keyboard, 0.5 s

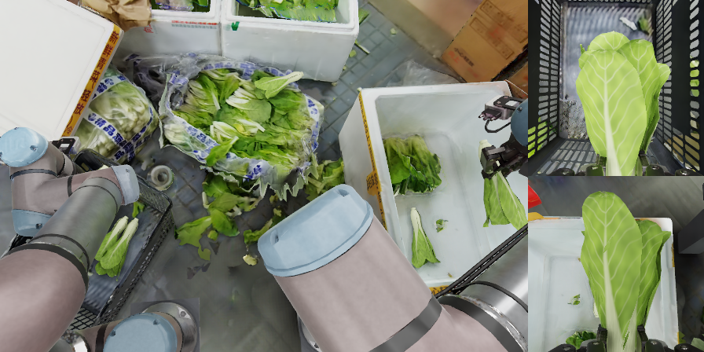R 503 698 242, 2 98 -19, -100 0 -10, 27. L -417 954 261, 0 100 0, -88 0 47, 28. Camera 1272, 4 95 31, 100 -5 0

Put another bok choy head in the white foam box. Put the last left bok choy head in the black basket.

L> a7 f103 s41 x1
